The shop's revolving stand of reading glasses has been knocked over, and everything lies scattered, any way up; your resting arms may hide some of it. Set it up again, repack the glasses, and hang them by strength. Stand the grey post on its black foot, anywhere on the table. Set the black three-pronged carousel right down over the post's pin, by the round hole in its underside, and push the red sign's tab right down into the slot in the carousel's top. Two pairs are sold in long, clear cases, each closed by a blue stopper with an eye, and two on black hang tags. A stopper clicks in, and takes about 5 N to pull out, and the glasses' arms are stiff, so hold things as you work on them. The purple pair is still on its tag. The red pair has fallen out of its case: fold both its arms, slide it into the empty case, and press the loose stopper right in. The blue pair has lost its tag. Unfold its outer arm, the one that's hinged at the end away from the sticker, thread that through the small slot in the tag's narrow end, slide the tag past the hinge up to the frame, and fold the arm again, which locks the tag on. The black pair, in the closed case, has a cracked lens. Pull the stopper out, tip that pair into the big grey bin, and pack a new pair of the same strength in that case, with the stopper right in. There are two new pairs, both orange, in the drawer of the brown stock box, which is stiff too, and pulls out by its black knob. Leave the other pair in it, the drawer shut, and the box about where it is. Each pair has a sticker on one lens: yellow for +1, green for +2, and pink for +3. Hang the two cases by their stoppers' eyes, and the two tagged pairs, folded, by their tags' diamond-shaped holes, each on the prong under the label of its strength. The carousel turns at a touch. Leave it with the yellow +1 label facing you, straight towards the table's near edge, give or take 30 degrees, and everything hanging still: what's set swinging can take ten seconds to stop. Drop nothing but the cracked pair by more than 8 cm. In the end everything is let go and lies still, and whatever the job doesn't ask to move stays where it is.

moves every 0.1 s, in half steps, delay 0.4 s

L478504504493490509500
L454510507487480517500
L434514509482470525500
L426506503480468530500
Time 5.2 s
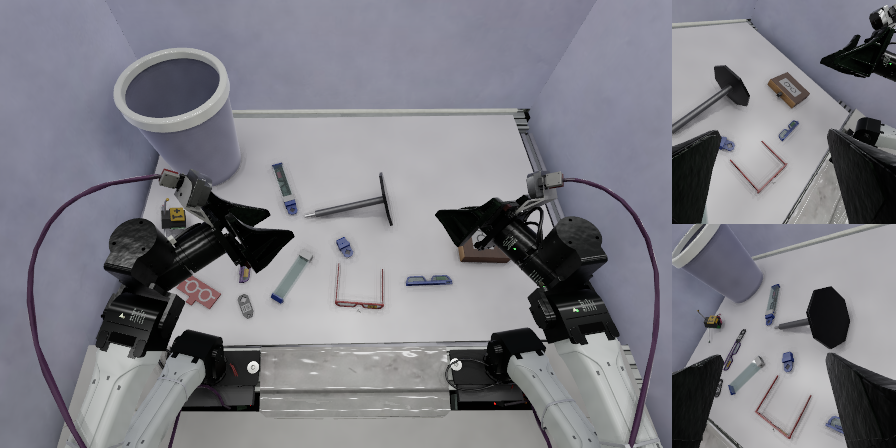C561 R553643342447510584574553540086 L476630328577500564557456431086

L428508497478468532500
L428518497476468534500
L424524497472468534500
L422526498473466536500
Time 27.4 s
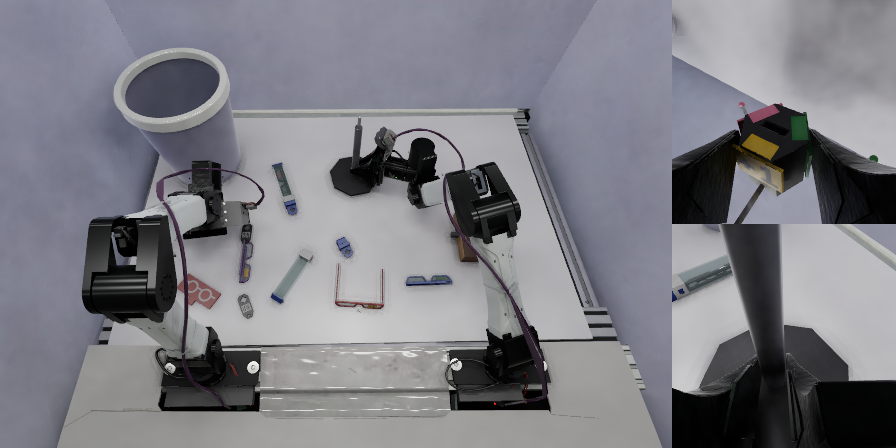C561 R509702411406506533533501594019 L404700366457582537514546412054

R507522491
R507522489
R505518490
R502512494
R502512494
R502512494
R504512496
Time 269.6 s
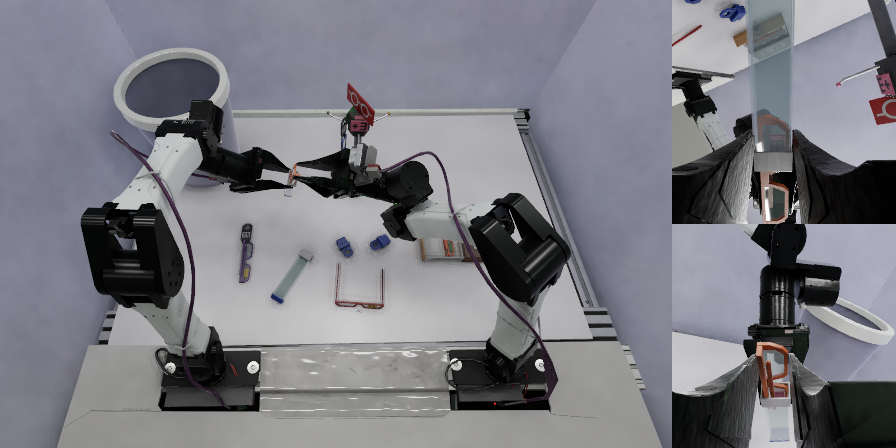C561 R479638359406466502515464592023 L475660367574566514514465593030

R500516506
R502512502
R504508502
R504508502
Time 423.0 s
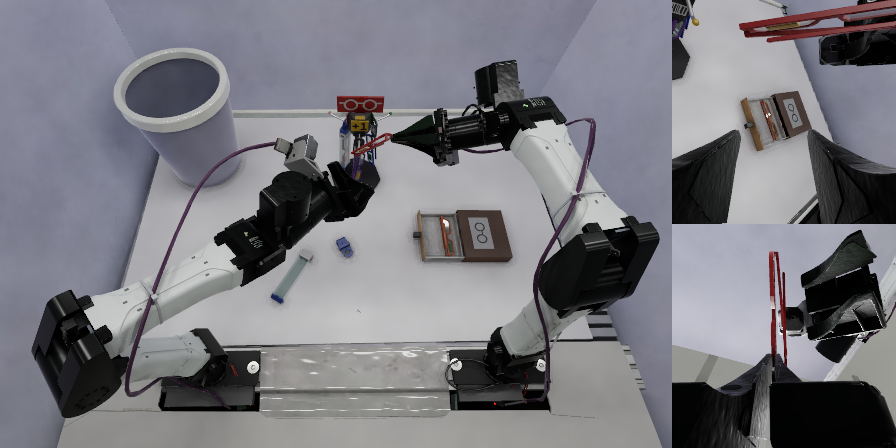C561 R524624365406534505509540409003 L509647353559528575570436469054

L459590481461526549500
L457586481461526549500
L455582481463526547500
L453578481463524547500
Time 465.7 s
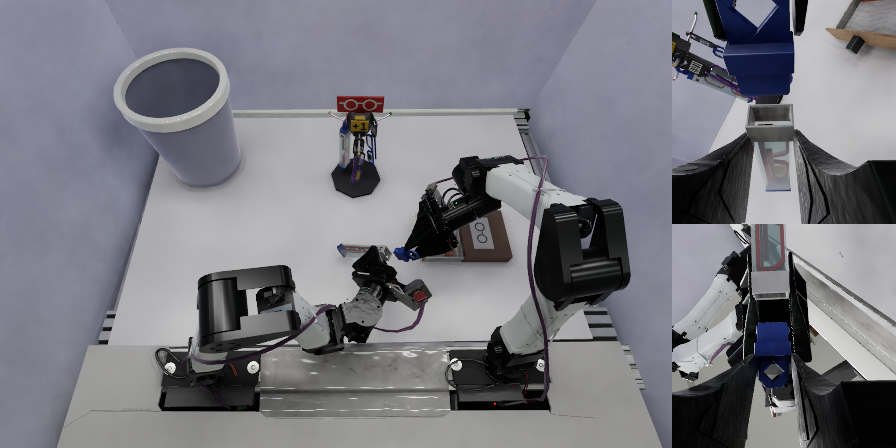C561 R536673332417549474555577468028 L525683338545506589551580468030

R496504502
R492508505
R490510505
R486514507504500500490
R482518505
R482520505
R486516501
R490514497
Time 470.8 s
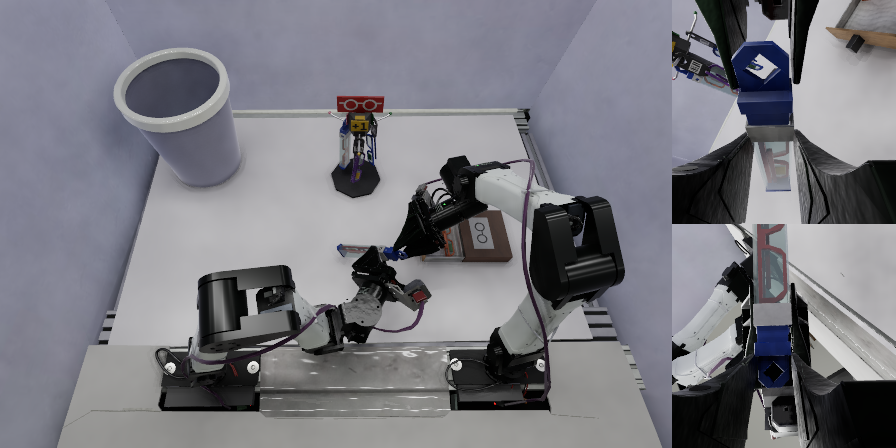C561 R531678334416549476555578469028 L524684338545506589551580468030

R496506504502498502490 L512490495500504494490
R493512509 L522480492501508490490
R491518513506496502490 L531470488501512486490
R487522517510496501490 L541458485503516480490
R485524521514494501490 L553442478504522472490
R484526525518494501490 L562428473505526464490
R488522523516494499490 L560428476505524464490
R493514521516496499490 L555430478506522468490
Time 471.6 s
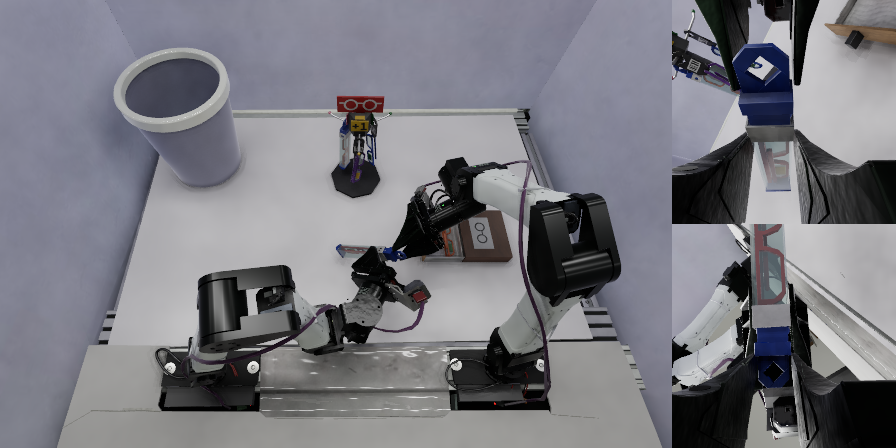C561 R531679334416548474554577467028 L524685338545508589549581468030

R495514520516496497490 L555430478506522468490
R495514520516496497490 L557430478506522468490
R495510516514496497490 L545442483506516473490
R497506514512496497490 L535454489504512478490
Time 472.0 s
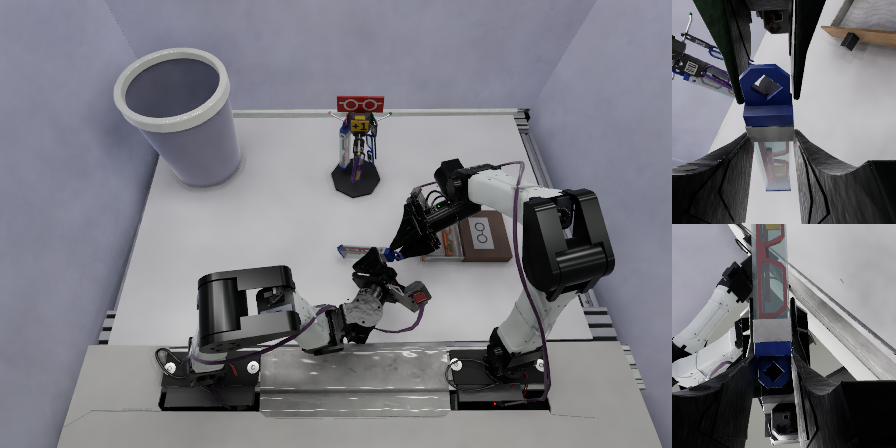C561 R530681335416547474553578468028 L525684338546508588550580467030

R497504512510496497490 L527462492503510482490
R497504510510496497490 L527462492503510482490
R497500510508498499490 L522468494503508486490
R497498508508498499490 L518472497503506488490
R496498506508498499490 L514476499503504490490
R498496506506498500490 L510480499501502492490
R498494504 L504484502501500492490
R498492504504498500490 L500488502502498494490
R498492502 L498492504502498496490
R498492502 L498492504
R498492502 L500492502
R498492502 L502492500
R498492502 L502492500
R498492504 L500492502
R498492504 L500492502
R498492504 L502492500
R500494504 L502494500
R500496502 L504496500
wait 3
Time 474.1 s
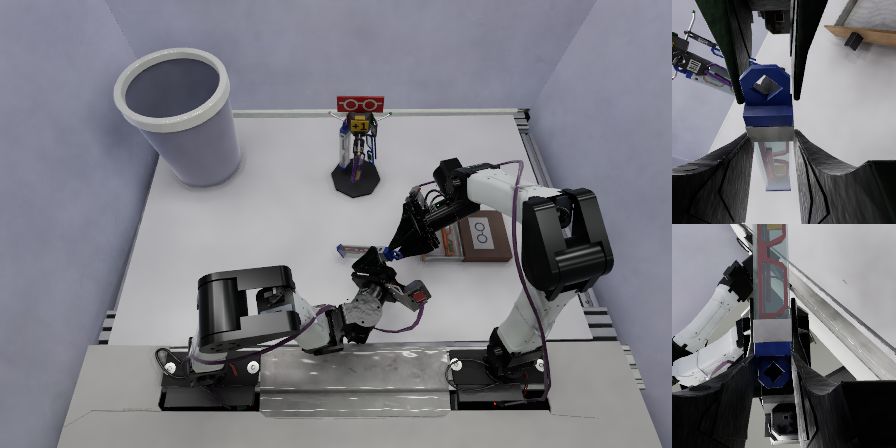C561 R529680335416546473553579469028 L524684338545507589551580468030

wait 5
R502500500500500500522
R500500500500500500522
R500500500500500500521
hold
L494502500
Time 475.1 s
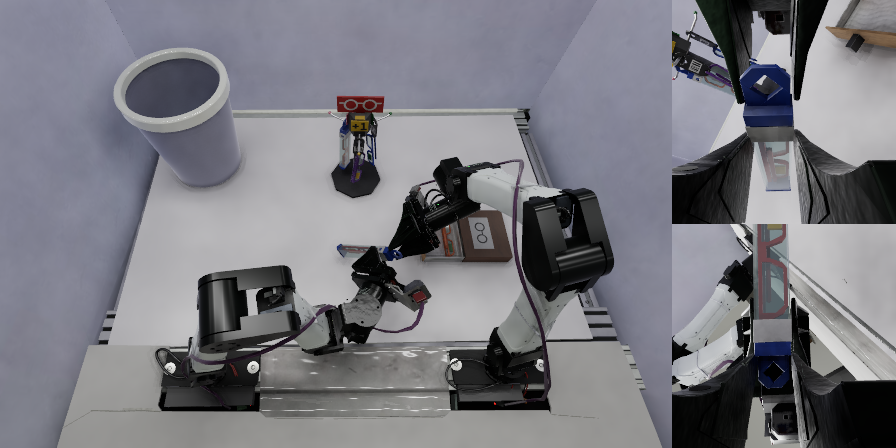C561 R529680335416547473553579469028 L524684338545506589551580469030

L494502502
L494502500
L496502502
L496502500
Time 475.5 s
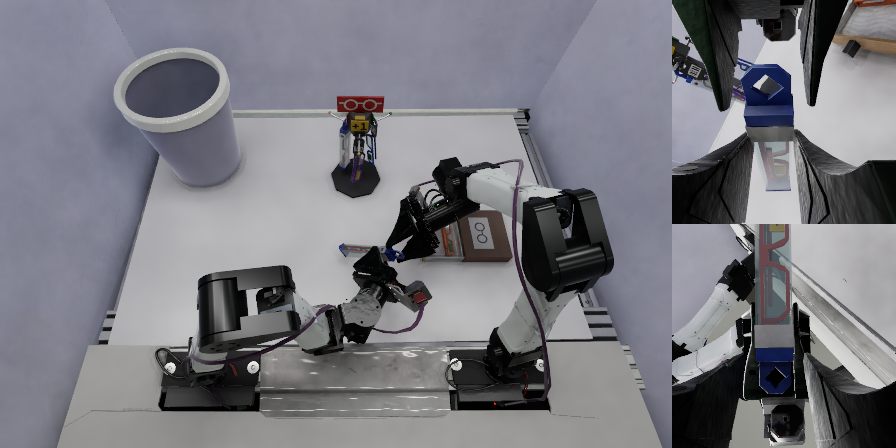C561 R529680335416547473553579469049 L525683338547506588551580468030

L496502500
L496502500
L496502500
L496502502
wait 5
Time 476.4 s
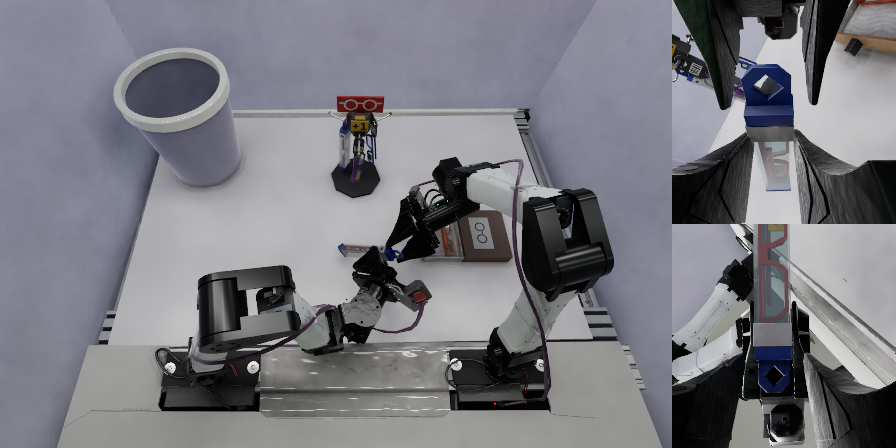C561 R529680335416547473553579469049 L525683338546506589552580468030

R523490506
R543478513
R565470517
R581474516
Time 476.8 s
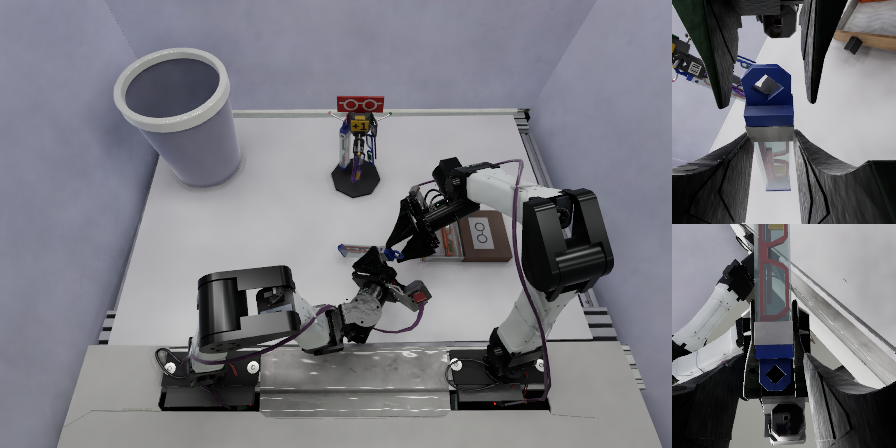C561 R529680335416547473553579469049 L525683338546506589551580468030

R592492501490498497500
R595506489486496497500
R595514483484494497500
R567512481486494497500 L492492525495494484490
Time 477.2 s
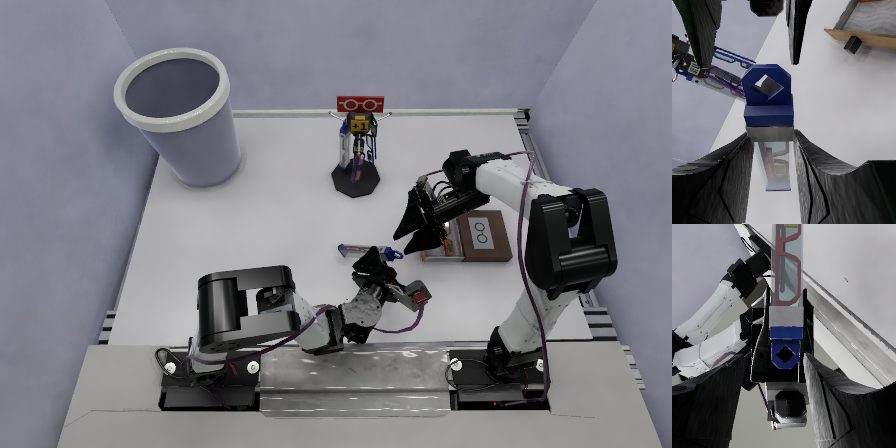C561 R536674340415547477552582474049 L525684338546506589551580468030

R537510481488494499500 L484484551492488471490
R513508481490492499500 L475476576487482457490
R507508485488496499500 L476468588486482449490
R503508488488496499500 L484460585488484443490
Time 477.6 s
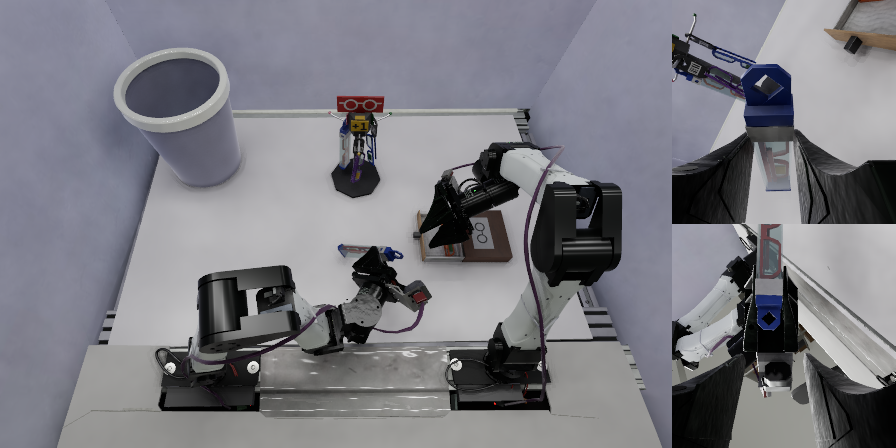C561 R549674341415547478552581472049 L525684338546506589551580468030

R503508490488498499500 L494450581490486439490
R503508492488498499500 L498446580489488437490
R502508496492500499500 L496444581489488435490
R502504498 L494444583489488435490
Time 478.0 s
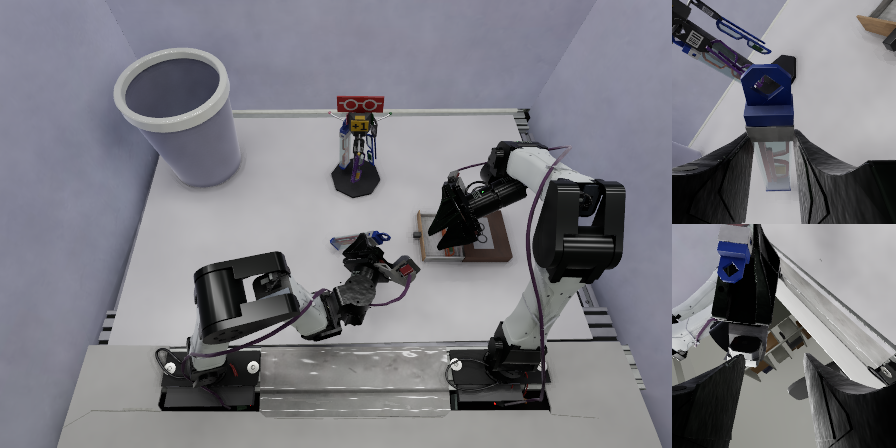C561 R550673340415547476553581474049 L518684349536506593565570470030

L492442583491486434490
L496442579492488438490
L499446568494490444490
L500450556495494452490
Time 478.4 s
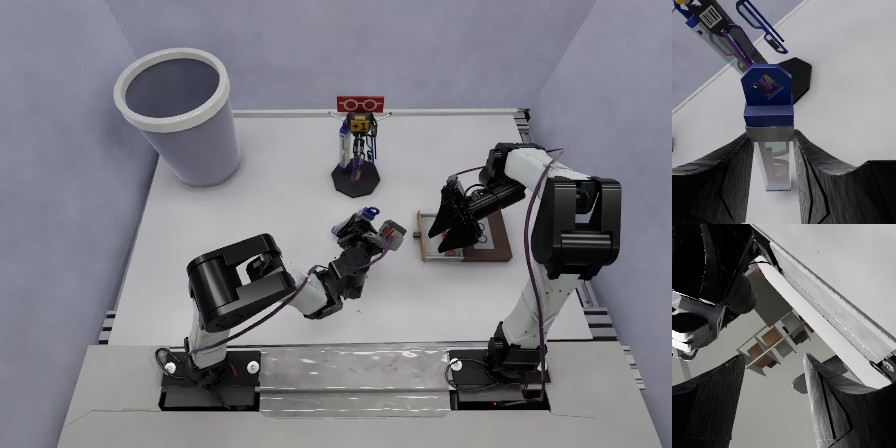C561 R551675339416547473553579471049 L513681363525504597585547476030

L505456536497498464490
L506458530498500470490
L508454527500500472490
L508450529502500472490
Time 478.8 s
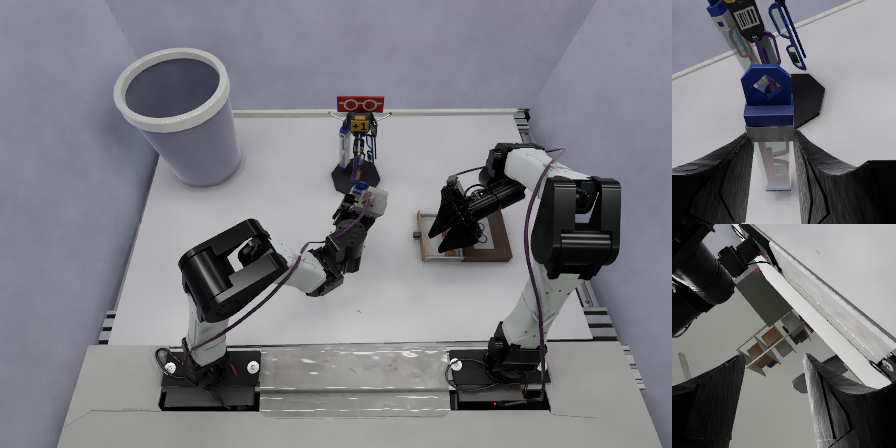C561 R551675339416547473554579471049 L511678374517504598595526482030

L506446532504498474490
L506448528504498476490
L506450526504498478490
L506452526502500478490
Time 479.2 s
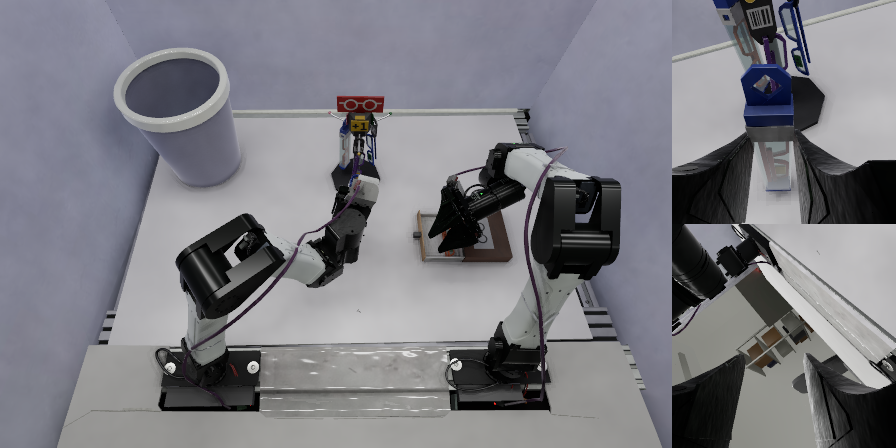C561 R551675339416547473554579471049 L510679378515507599597516484030

L504454524503500480490
L505456520505500484490
L507454514505502486490
L511454509507502487490
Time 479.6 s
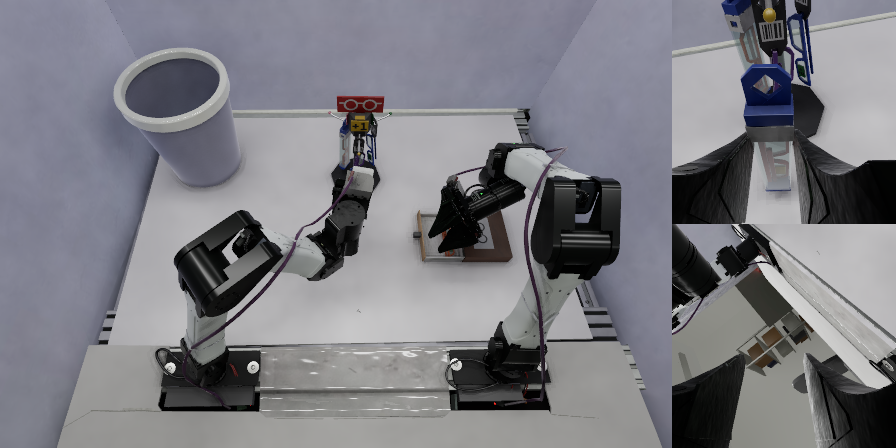C561 R551675339416547473554579470049 L509677381512507599599508487030

L511454509507504489490
L511452509509502489490
L511452509509502489490
L509454509507502489490
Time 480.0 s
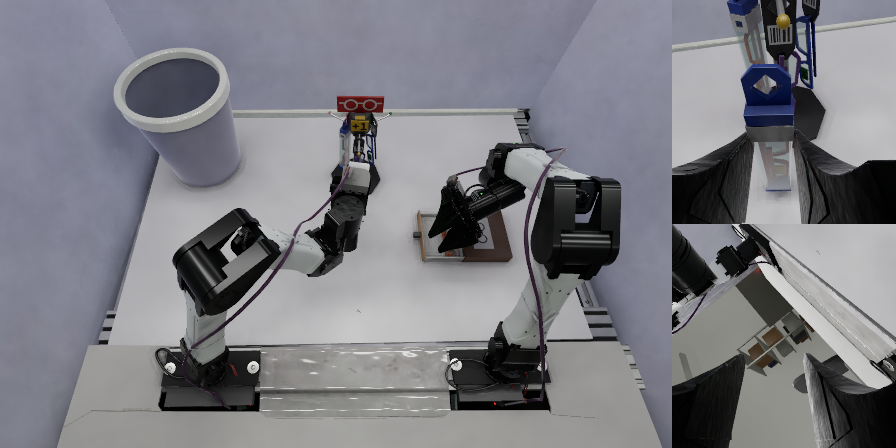C561 R551675339416547473554579470049 L508677382511508599599505488030

L504464506505502492490
L500478504504502494490
L500496500
L500508500
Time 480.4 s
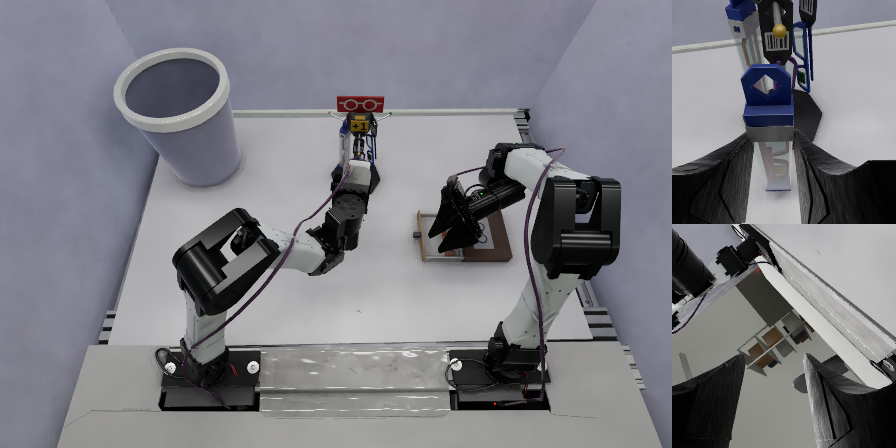C561 R551675339416547473554579470049 L509675383512507599599503488030

L502510498
L500510498
L500510500
L500508500
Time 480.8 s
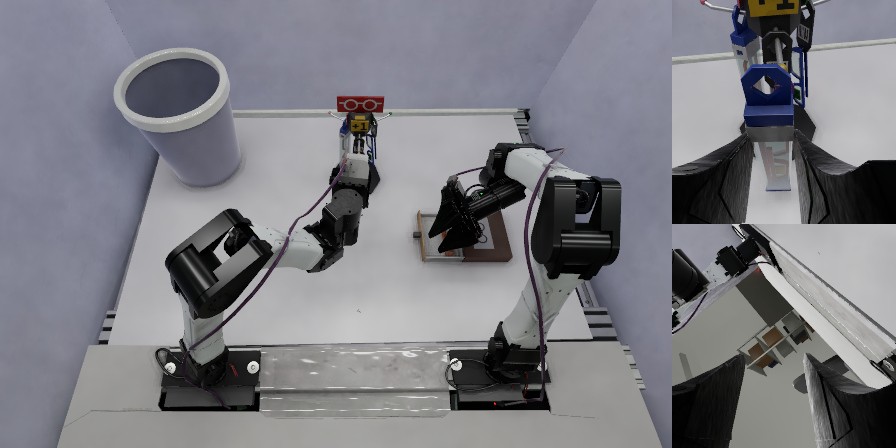C561 R551675339416547473554579470049 L509670384513504599599499487030

L500510498
L500508498
L500508500
L500508500
L504510504500494502490
L507512510500492500490
L511512513500488500490
L511510517502486500490
L509506517502484498490
L511506513502484498490
L511504507502488498490
L508504501502492500490
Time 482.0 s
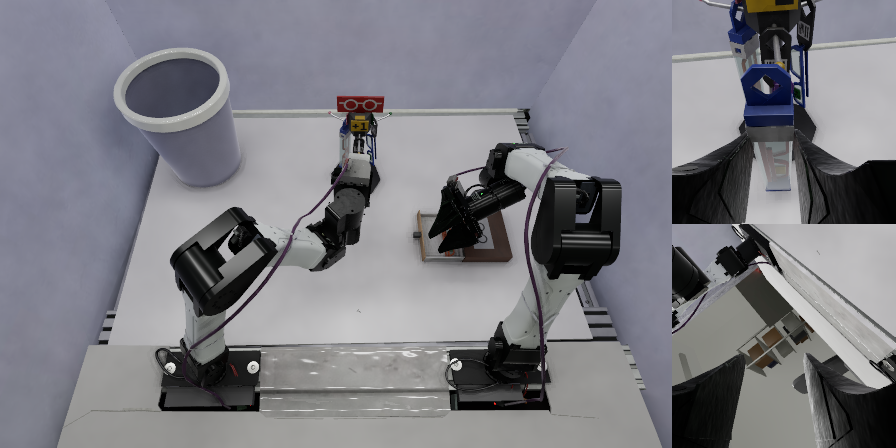C561 R551675339416547473554579470049 L510672386510504599599500490030

L506504498
L506504498
L508502497
L508502497
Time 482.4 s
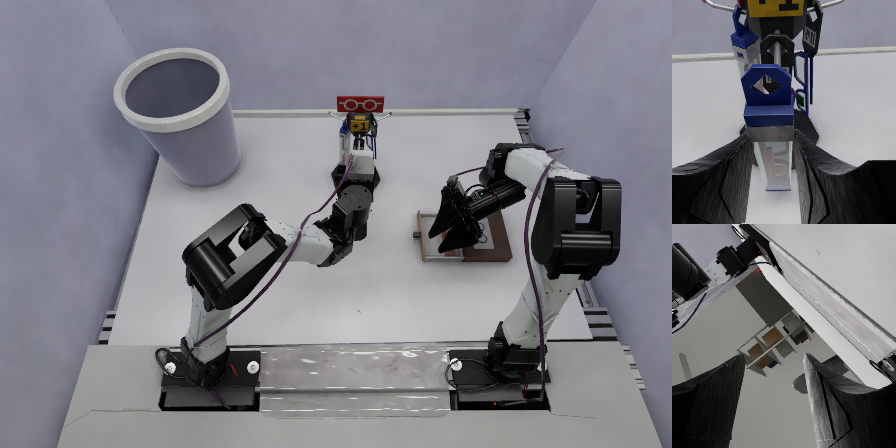C561 R551675339416547473554579470049 L511672388505503600600499495030

L508502497
L506500500
hold
hold
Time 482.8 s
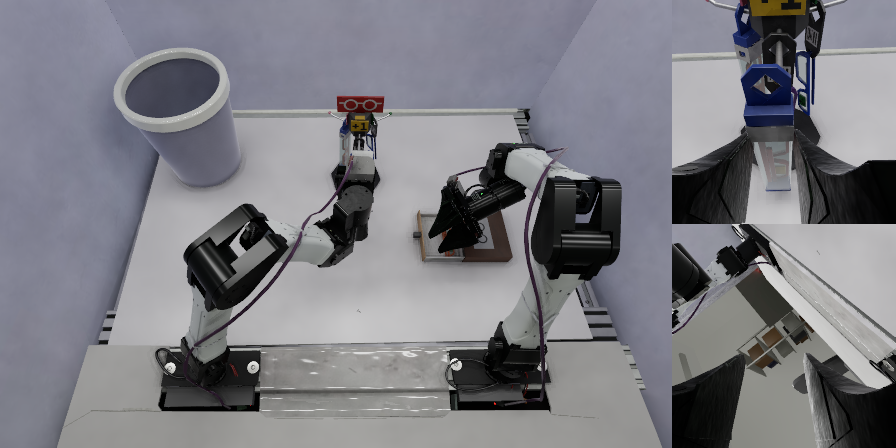C561 R551675339416547473554579470049 L511672388504503600600499496030

hold
hold
hold
hold
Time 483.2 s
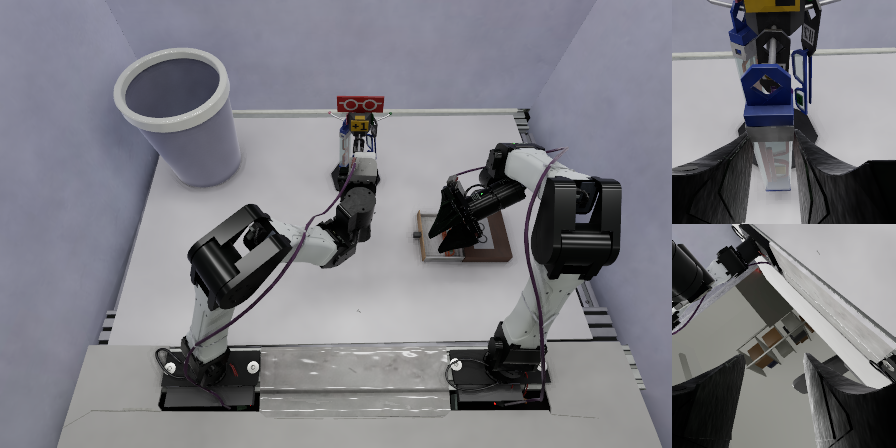C561 R551675339416547473554579470049 L512672387503502600600498497030

L500500502
L500500506
L503500508
L503502510
L501504512
L499506512
L497506510
L498506506
